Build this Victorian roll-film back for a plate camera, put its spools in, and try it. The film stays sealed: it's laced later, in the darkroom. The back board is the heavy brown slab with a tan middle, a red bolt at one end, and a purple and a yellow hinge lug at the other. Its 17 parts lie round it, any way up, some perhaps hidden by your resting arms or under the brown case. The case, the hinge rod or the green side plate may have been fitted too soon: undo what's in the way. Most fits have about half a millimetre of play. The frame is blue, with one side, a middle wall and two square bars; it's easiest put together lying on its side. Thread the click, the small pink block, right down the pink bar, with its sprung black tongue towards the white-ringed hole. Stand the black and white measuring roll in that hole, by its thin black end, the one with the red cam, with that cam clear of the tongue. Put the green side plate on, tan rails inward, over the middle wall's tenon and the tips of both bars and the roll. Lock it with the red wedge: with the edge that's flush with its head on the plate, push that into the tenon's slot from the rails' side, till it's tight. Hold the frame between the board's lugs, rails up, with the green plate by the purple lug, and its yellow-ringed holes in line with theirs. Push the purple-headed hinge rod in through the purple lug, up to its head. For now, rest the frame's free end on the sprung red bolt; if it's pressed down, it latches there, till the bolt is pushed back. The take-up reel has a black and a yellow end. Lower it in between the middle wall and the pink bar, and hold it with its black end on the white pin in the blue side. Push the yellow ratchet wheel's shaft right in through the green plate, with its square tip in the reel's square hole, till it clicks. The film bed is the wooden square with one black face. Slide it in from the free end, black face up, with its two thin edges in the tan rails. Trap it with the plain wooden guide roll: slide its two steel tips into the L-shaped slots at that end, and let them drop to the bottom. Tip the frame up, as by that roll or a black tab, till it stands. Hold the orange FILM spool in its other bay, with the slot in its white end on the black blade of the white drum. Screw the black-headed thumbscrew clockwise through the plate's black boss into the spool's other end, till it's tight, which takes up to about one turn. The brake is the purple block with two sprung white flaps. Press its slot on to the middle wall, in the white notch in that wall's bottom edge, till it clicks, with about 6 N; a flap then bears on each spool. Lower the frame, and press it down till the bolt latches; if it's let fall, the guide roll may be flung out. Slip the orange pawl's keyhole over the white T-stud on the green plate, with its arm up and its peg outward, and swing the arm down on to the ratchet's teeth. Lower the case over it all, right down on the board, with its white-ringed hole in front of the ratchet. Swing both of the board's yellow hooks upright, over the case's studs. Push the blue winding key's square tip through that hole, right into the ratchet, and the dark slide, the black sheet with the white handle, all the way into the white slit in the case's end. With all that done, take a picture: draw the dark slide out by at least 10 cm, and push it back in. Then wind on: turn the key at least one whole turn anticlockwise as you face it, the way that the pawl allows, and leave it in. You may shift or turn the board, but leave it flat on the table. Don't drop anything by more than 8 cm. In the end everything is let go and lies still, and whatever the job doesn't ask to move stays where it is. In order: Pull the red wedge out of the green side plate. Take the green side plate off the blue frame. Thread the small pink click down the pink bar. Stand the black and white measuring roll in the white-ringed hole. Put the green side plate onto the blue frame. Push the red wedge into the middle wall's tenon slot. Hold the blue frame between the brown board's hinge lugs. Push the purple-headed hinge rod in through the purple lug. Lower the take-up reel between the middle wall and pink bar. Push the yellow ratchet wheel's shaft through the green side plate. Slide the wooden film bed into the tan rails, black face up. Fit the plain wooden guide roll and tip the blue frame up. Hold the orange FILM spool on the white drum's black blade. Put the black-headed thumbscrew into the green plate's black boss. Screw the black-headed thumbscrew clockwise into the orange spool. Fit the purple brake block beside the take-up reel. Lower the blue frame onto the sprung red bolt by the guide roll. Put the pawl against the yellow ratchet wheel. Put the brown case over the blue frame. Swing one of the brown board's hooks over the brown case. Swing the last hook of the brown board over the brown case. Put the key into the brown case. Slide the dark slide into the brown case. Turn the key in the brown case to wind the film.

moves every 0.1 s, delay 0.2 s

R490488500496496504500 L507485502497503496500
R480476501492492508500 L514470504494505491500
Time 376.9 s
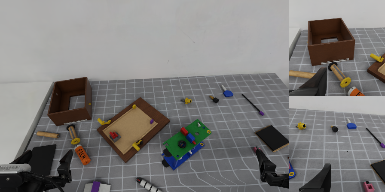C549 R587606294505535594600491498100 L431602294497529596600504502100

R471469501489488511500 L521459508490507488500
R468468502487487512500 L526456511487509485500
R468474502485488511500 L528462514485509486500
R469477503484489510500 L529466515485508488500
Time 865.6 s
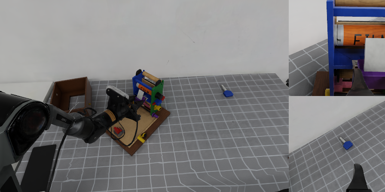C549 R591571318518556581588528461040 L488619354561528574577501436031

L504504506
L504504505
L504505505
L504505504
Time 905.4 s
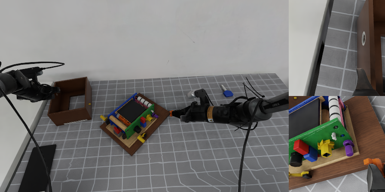C549 R523633344424551539564550559009 L392623362487586550597501523025

R479488499495498513492
R481488502497499511492
R482488505498499510492
R486489505499500508492
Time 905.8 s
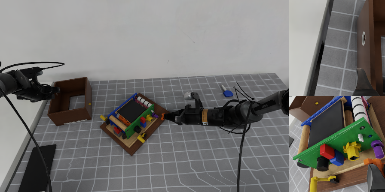C549 R515632340415543532553565554009 L392623362487586550597501523025

R489489508501500506492
R490490510502501504492
R490490512502501503492
R490491513502501503492
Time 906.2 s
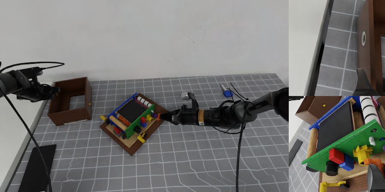C549 R511631339413539529549570553009 L392623362487586550597501523025

R492493512
R495494510
R497494508
R498494508
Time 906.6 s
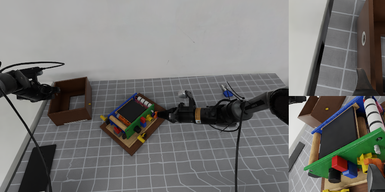C549 R508631341412537529547570553009 L392623362487586550597501523025

R498494508
R499495506
R500497504
R500499502
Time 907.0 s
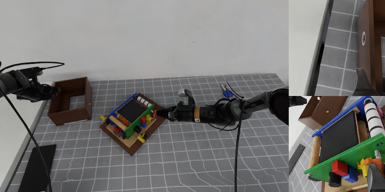C549 R508630342412536530547570553009 L392623362487586550597501523025

hold
hold
hold
hold
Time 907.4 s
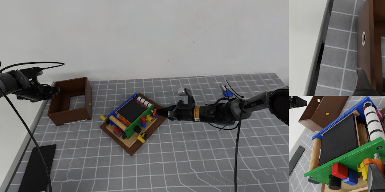C549 R508629343412536531547570553009 L392623362487586550597501523025

hold
R501500500499501500492
R499500502
R496499504
R496499503
R498500501
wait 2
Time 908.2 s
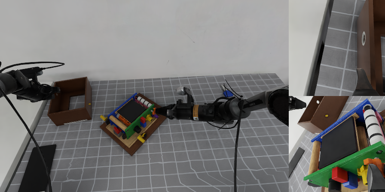C549 R507629344412536531548570553009 L392623362487586550597501523025

R499500500
R498501501
R497500502
R497500502
R497500502
R497500502
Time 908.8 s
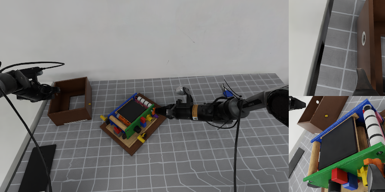C549 R506629345412536531548570553009 L392623362487586550597501523025

R497500502
R497500502
R497500502
R497500503
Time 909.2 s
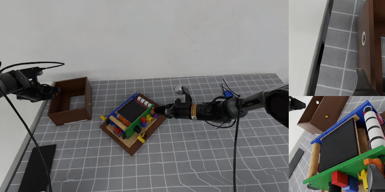C549 R505629345412536531548570553009 L392623362487586550597501523025

R497500503
R497500502
R497500502
R497500502
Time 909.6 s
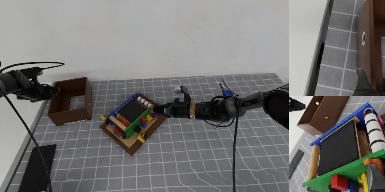C549 R505629346412536531548570552009 L392623362487586550597501523025

R496500503
R500500500
hold
hold
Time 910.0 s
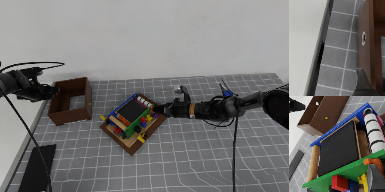C549 R504629346412536531548571552009 L392623362487586550597501523025

hold
R499500499506500495492
R498500498512500490492
R498500498516501486492
R497500497517501484492
R497500497518501484492
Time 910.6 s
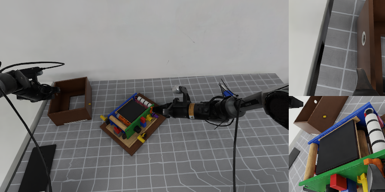C549 R504629346414539534551564557009 L392623362487586550597501523025

R497500498518501484492
R497501498518500484492
R497501498518500484492
R497501498518501484492
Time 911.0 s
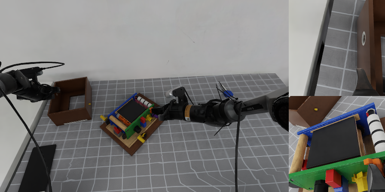C549 R504629346422546543561542567009 L392623362487586550597501523025

R497501498518501484492
R498501498518501484492
R498501498518500485492
R498502498518500485492
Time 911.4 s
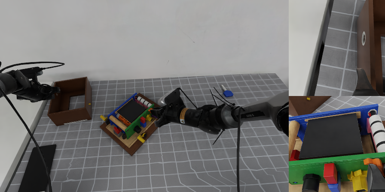C549 R504628345431550552566516573009 L392623362487586550597501523025

R498502498518500484492
R498502498518501484492
R498502498518501484492
R498502498518500485492
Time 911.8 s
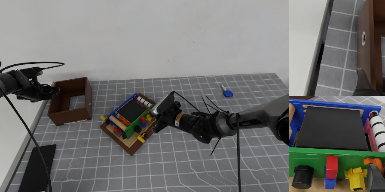C549 R503628345439550562567489574009 L392623362487586550597501523025

R498503498518500485492
R498503499519500485492
R498503499519500484492
R498502499513500489492
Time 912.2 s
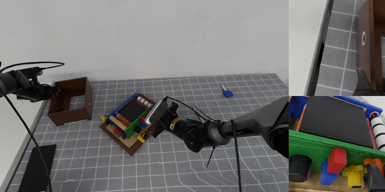C549 R503628344448547572563464569009 L392623362487586550597501523025

R499501499507499494492
R499500500503499498492
hold
hold
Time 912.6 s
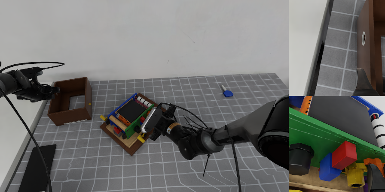C549 R503628344453543577558449563009 L392623362487586550597501523025

R500500500501500500514
R500500500501500500514
R500500500501500500510
R500498500
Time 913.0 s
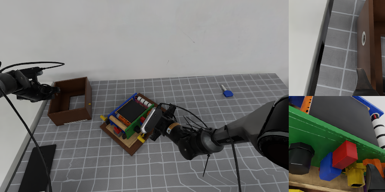C549 R502628344453543577557448563017 L392623362487586550597501523025

R500497500
hold
hold
hold
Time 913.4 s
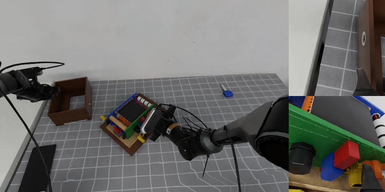C549 R502628344453542578557447563022 L392623362487586550597501523025

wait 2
R504497494
R507494489
R510492485
R511491483
R515488478
R516487475
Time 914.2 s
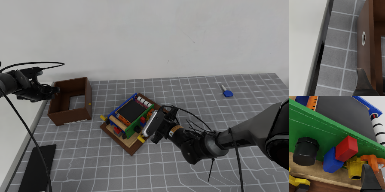C549 R504627340453542577557447563022 L392623362487586550597501523025

R516488476
R511492485
R510493488
R509494488
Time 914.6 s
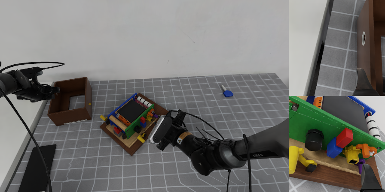C549 R509622333453542577557447563022 L392623362487586550597501523025

R509494488
R508495489
R507496491
R506497493
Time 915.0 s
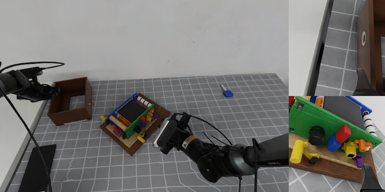C549 R511620329453542578557448563022 L392623362487586550597501523025

R506497493
R506497493
R506497493
R504498496
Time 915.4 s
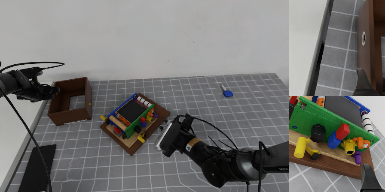C549 R513619326453542578557447563022 L392623362487586550597501523025

R503499498
R502500499
R502501499
R501501499
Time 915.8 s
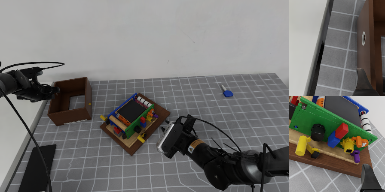C549 R514618325453541578557447563022 L392623362487586550597501523025

R501501499
R501501500
hold
R501500503503495495478
R501499505506490491478
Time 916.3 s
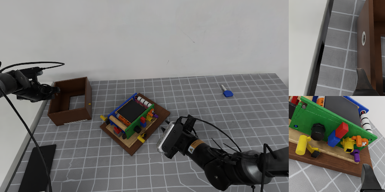C549 R514618325453541578557447563022 L392623362487586550597501523025

R501503507508485487492
R500509508508483485500
R500515508507483483500
R499519508506483482500
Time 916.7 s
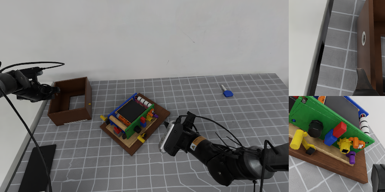C549 R514617327449540576546438564000 L392623362487586550597501523025

R498520510505484482500
R497519512506484482500
R497519514506484482500
R498519514506483482500
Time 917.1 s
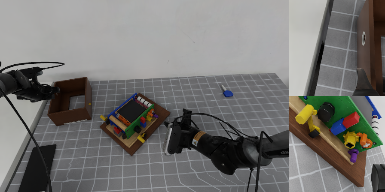C549 R514621330444544570523427564000 L392623362487586550597501523025

R498520514506483482500
R498520514506483482500
R498521514506484482500
R499521515506484482500
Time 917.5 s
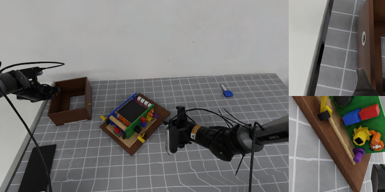C549 R513625335440550563497420560000 L392623362487586550597501523025

R499521515506485483500
R499520514505487485500
R500518512504489487500
R500516510503492489500
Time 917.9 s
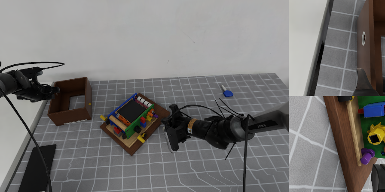C549 R511630340439556557473419551000 L392623362487586550597501523025

R500513509502493491500
R500512508502495493500
R501512508502495493500
R501512508501496493500
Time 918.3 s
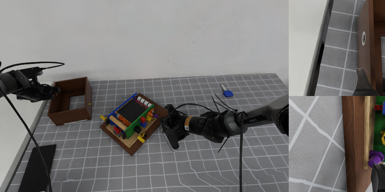C549 R509634342440559553461420545000 L392623362487586550597501523025

R501511508501496494500
R502509506500497495500
R503507504500498497500
R503506503
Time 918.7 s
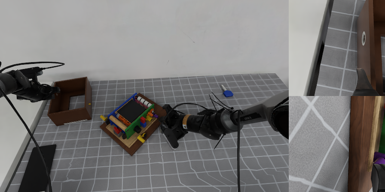C549 R508636344440561552455421541000 L392623362487586550597501523025

R503505503
R502504503
R502504503
R502504502
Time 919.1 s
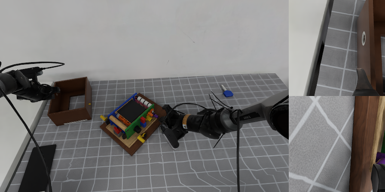C549 R509636344440562551453421540000 L392623362487586550597501523025

R502503501
R501502501
hold
hold
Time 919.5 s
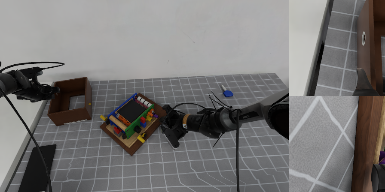C549 R509637345441562551452422540000 L392623362487586550597501523025

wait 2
R498498501
R496496502
R496496502
R495497502
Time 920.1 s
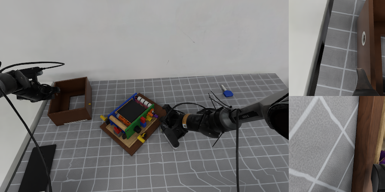C549 R509637345441563551452422541000 L392623362487586550597501523025

R494497501
R493498502
R493499502
R492500502
